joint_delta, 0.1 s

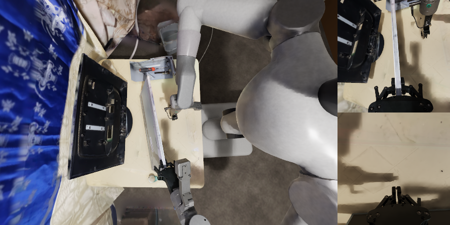R joints 72 33 -111 -105 -38 -13 62, 329 -85 49, 14 2 -99, -14 99 0, 3. L joints -6 51 8 -119 -1 24 -66, 384 157 242, 34 -63 -69, -93 -13 -34, 12. Camera 355 61 839, -1 -20 -98, -100 7 0

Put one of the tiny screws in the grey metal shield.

R504553500495498505483497 L500500500500500500500488
